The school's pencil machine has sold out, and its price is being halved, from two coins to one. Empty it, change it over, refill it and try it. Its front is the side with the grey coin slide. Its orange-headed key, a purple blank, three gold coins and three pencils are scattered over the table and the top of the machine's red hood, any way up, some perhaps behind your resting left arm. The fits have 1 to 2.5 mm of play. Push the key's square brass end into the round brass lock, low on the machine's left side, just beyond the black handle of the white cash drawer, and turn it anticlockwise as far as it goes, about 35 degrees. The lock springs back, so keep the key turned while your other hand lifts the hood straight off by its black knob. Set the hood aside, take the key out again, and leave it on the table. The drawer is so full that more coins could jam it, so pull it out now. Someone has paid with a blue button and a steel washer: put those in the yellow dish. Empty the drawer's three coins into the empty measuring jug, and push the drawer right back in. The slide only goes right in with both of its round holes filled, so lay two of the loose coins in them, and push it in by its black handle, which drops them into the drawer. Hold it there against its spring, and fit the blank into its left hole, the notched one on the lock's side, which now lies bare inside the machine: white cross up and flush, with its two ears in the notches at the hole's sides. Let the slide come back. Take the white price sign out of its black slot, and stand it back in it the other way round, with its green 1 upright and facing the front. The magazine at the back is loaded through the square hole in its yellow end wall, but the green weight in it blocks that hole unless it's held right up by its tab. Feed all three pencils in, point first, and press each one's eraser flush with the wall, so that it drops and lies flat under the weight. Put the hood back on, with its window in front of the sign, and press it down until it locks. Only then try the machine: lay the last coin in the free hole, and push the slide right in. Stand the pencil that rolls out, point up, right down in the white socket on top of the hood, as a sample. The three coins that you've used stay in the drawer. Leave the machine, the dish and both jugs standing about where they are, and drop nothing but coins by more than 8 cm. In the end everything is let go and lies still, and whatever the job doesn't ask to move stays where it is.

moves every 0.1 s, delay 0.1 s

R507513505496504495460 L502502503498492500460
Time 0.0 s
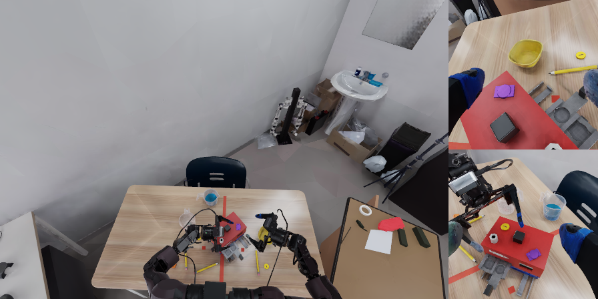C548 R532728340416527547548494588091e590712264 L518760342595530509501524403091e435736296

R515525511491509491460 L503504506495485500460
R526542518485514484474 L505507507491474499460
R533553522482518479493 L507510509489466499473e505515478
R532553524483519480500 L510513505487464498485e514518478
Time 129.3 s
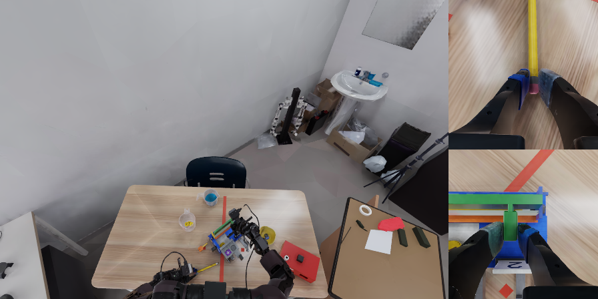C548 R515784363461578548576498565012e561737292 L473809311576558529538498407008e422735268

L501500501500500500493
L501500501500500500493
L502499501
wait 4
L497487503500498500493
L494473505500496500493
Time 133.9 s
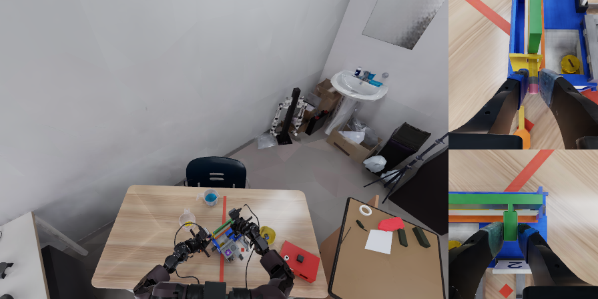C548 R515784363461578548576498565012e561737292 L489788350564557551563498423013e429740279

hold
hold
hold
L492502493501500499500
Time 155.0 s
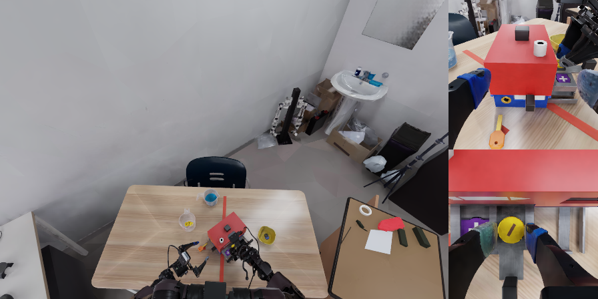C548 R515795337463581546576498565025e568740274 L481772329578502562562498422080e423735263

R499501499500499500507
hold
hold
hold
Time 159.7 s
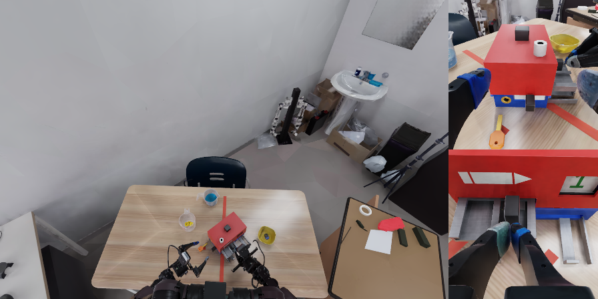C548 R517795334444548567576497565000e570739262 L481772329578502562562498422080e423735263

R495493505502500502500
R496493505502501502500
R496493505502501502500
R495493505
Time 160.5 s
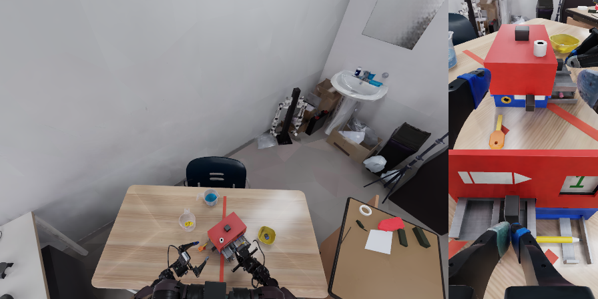C548 R517795334444549567576497565000e570739262 L481772329578502562562498422080e423735263

R495493505502501502500
R496493505502501502500
R495493505502500502500
R495493505502500502500
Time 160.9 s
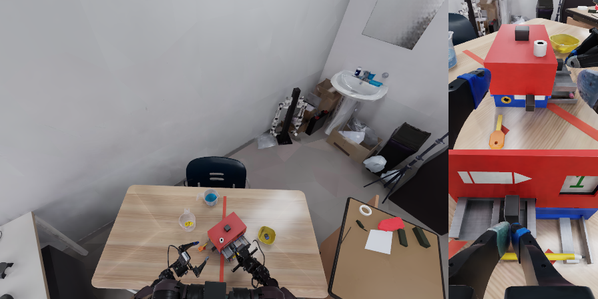C548 R517795334444549567576497565000e571739262 L481772329578502562562498422080e423735263

R503493498502501502500
R511494490502501502500
R517496482
R520498480
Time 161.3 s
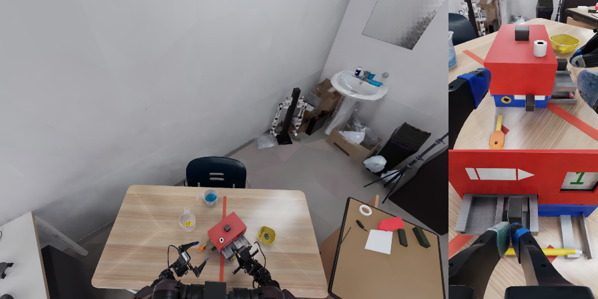C548 R519794331443547568576498565000e572738260 L481772329578502562562498422080e423735263

R521499479
R521499479
R520498482
R518497483
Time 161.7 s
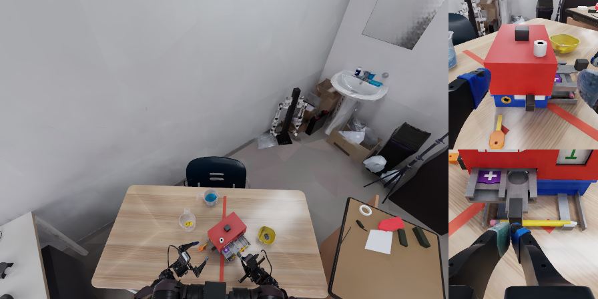C548 R526794322443546568576498565000e577733255 L481772329578502562562498422080e423735263

R512492491494506503521
R506488499488511505521
R504486510480518509515
R505487516473523512500
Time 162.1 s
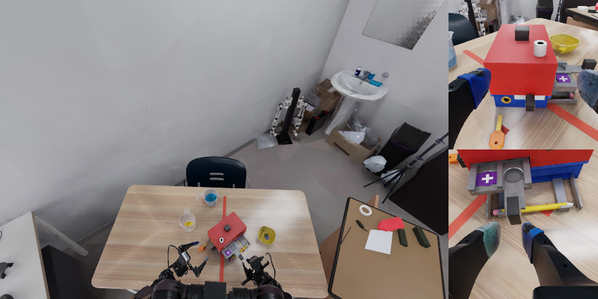C548 R529792319448552568583511555020e580729253 L481772329578502562562498422080e423735263

R507489523470525513500
R508492528470526514500
R508495531471527514500
R505498529471526514500
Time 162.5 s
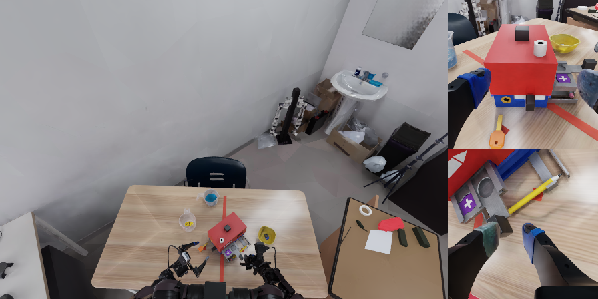C548 R532790326459572556590543510021e578731256 L481772329578502562562498422080e423735263

R505506524470527514500
R505511520469528514500e471526525
R502517512471525513500e469524521
R499519508474524513500
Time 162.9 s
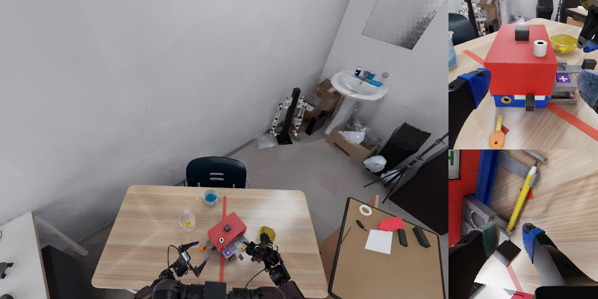C548 R534794334461585536574552458021e571739265 L481772329578502562562498422080e423735263

R496521505483516509500
R494520506491509505500
R495512503496503502500
R498503502e490505502
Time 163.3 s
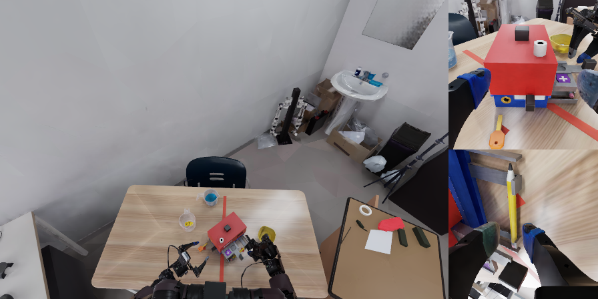C548 R533801336458587525558547434021e563744271 L481772329578502562562498422080e423735263

Re493504499
R499499501
hold
hold
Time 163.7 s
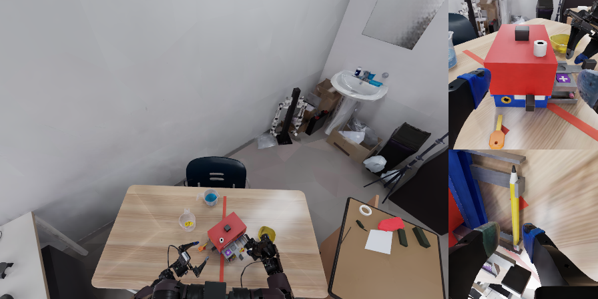C548 R532802337458587525559547434021e561745272 L481772329578502562562498422080e423735263

hold
hold
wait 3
R496506502
R492512504500501501500
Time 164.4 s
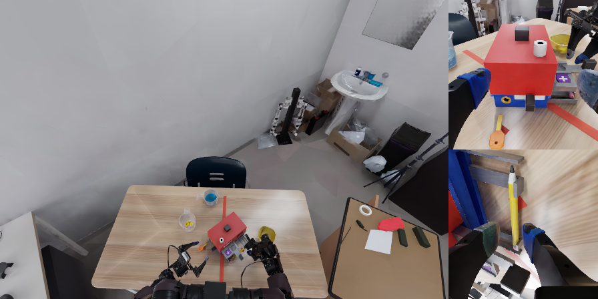C548 R532802336458587525558547434021e560745272 L481772329578502562562498422080e423735263

R491514504
R492512505e481507504
R493511504e480506504
R491508504
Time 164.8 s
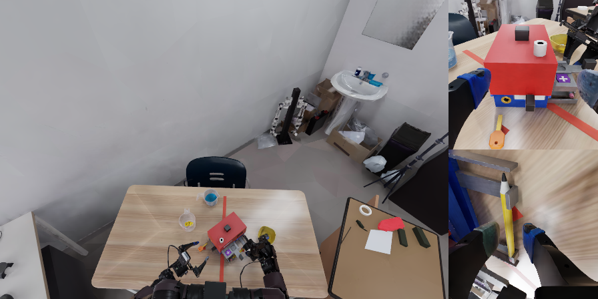C548 R530808337458587525558547433021e556747274 L481772329578502562562498422080e423735263

R495504503501500501480
R499502501500500500480
R500501501500500500492
R500501501500500499493
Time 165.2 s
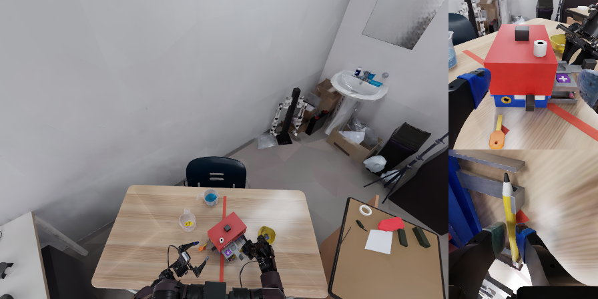C548 R528809338456586525557548434008e553747275 L481772329578502562562498422080e423735263

R500501500500501499493
R500501500500501499493
hold
hold
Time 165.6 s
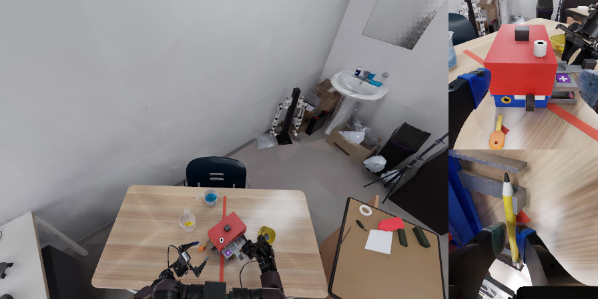C548 R528809339456586526557549434008e553748275 L481772329578502562562498422080e423735263

hold
hold
R503491499
R505481498
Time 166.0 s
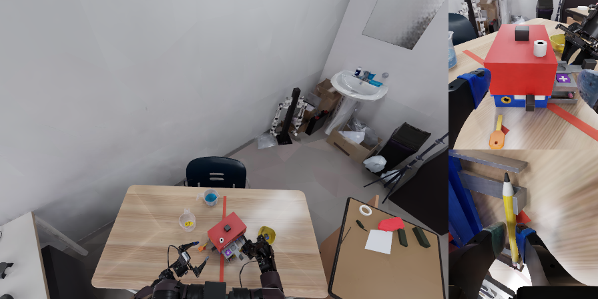C548 R528809338457587526557548433008e553747274 L481772329578502562562498422080e423735263

R520481490
R536487481
R538494478e514496478
R529495483e507498483
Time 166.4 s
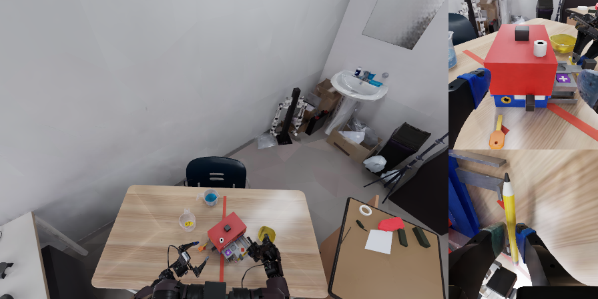C548 R537804333458587525557547433008e558746268 L481772329578502562562498422080e423735263

R512479492508496499493
R502464495516491496493
R497443495526485492493
R495430493532481490493
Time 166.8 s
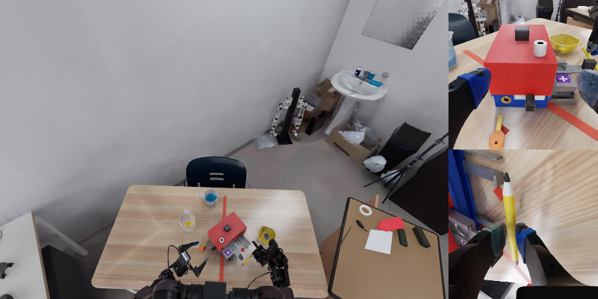C548 R541794329460585535564553445008e561744258 L481772329578502562562498422080e423735263

R494423491535479489493
R494424490534480488493e507480460
R485430493535479488493e502483467
R477435498537479487493
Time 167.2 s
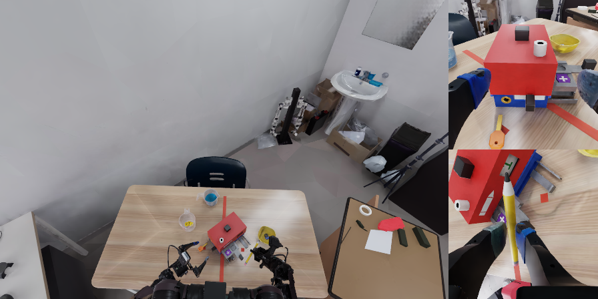C548 R539766327460568562583556492008e564738243 L481772329578502562562498422080e423735263

R457456506537479488493
R442473515537479488493
R427489518533477491493
R424494522532478491493
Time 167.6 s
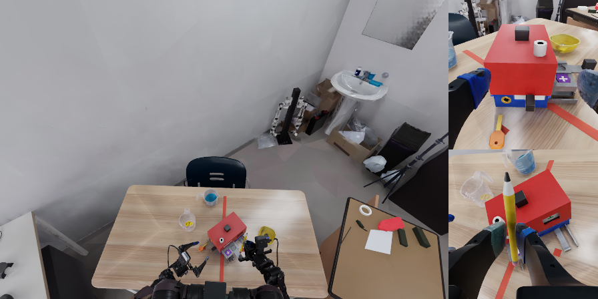C548 R523750331453539579588527539008e562738240 L481772329578502562562498422080e423735263

R436501519525482493493
R447501515521485495493
R471511509511492496493
R487519502503496499493
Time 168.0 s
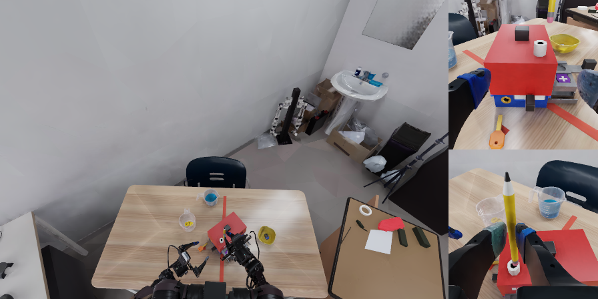C548 R502750339440518578579499562008e556745250 L481772329578502562562498422080e423735263

R497514500
R498507499
R497501499
R497501498
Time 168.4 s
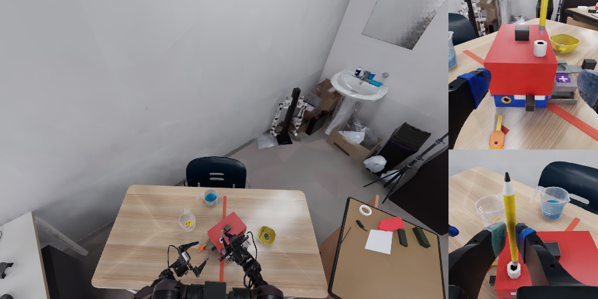C548 R501754340439517577578498563008e555746252 L481772329578502562562498422080e423735263

R498501498
R498501499
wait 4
R501503499
R501506498
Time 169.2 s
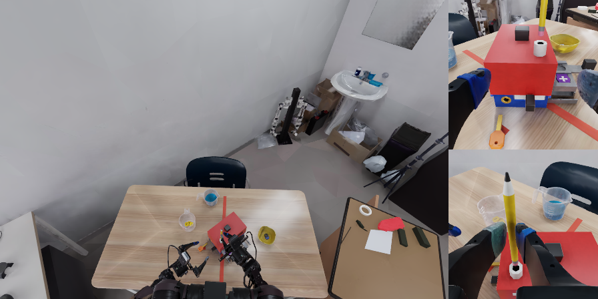C548 R500755339438517577577498563008e555746252 L481772329578502562562498422080e423735263

R502508497
R501507497
R501507498
R500508500
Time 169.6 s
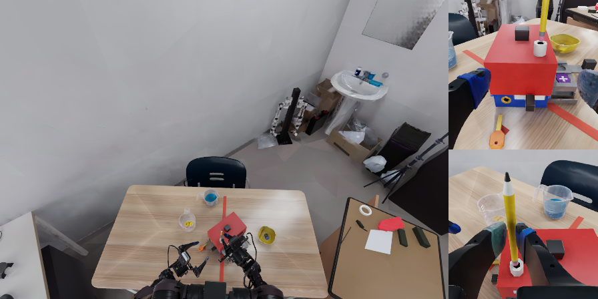C548 R500756339438516577577499563008e555746251 L481772329578502562562498422080e423735263

R500506500
R500506500
R499507500
R499509500
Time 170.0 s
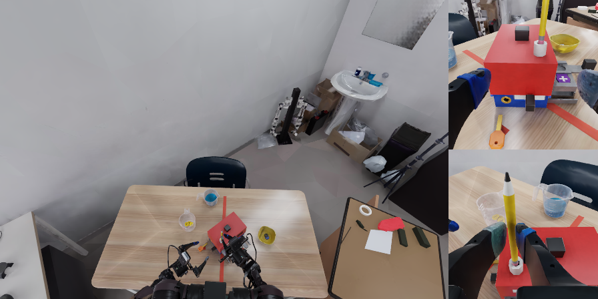C548 R501758339438516577578498563008e555746251 L481772329578502562562498422080e423735263

R499508500
R499508500
R499508500
R500505500
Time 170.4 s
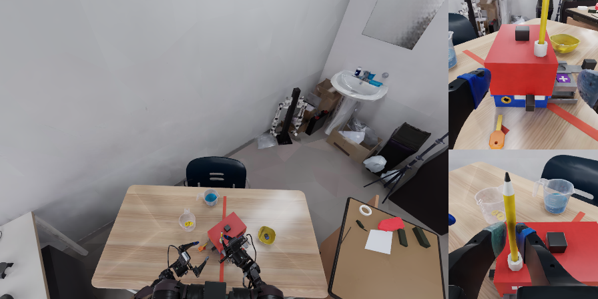C548 R500762339438517576577498563008e555746252 L481772329578502562562498422080e423735263

hold
hold
hold
R500501500500500500523
R500501500500500500523
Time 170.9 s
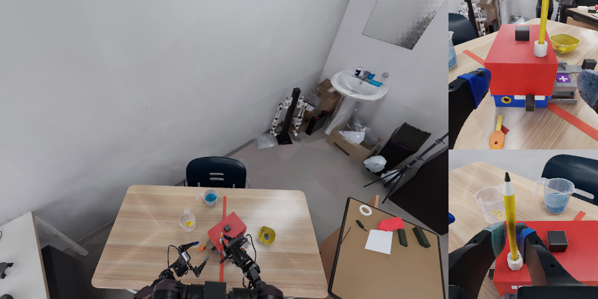C548 R500762339438517576577498563010e555746252 L481772329578502562562498422080e423735263

R500500500500500500517
hold
hold
hold
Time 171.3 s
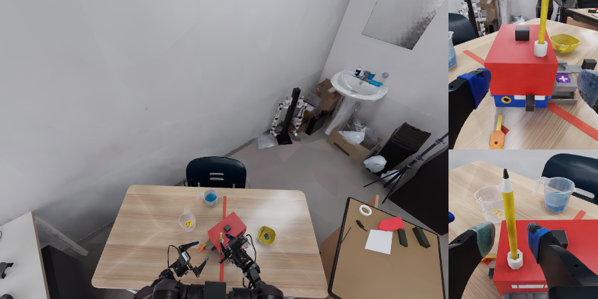C548 R500763339438517576577498563030e556746251 L481772329578502562562498422080e423735263

hold
R507498492
R515496485
R525492482
R531489484
R539483485
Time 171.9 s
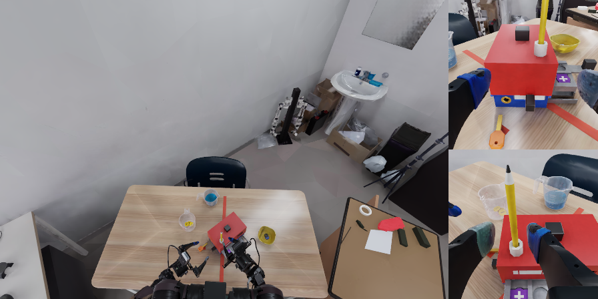C548 R506760334437517576577499564030e560742246 L481772329578502562562498422080e423735263

R544480486
R537483489
R526489492
R513494495
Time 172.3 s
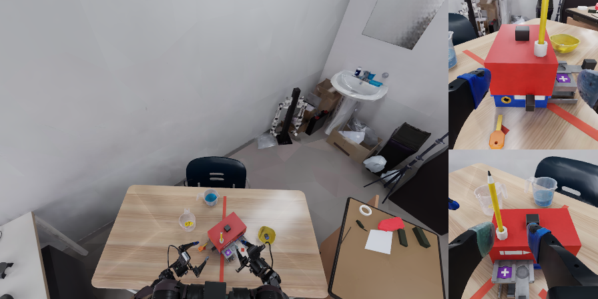C548 R520754329438517576577499563030e569733240 L481772329578502562562498422080e423735263

R505497498
hold
hold
hold
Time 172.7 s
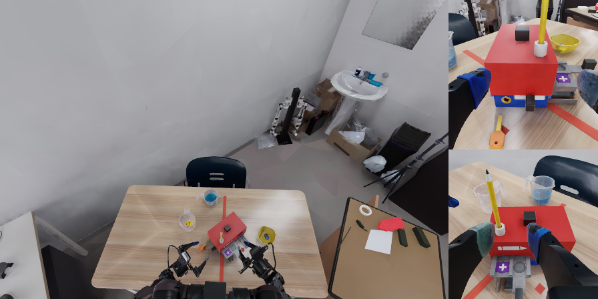C548 R522753328438517576577499563030e571731239 L481772329578502562562498422080e423735263

hold
hold
hold
hold
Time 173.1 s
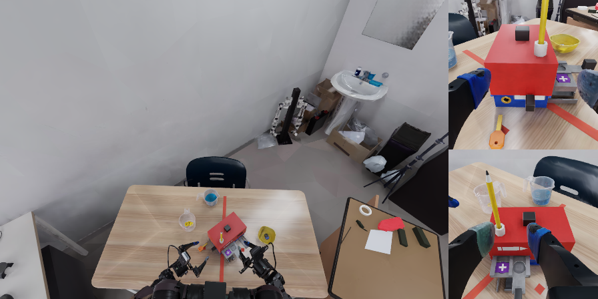C548 R522753328438517576577499563030e571730239 L481772329578502562562498422080e423735263

hold
hold
hold
hold
